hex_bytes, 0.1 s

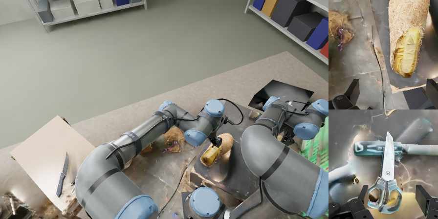R 623 946 459, -12 99 2, 26 1 97, 67. L 205 894 420, 6 100 2, 73 -3 -69, 88. Camera 1081, -1 82 57, 100 2 0

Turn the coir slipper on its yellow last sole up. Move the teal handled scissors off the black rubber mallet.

7FA8008248008008003D884D8A08B680B80184D000
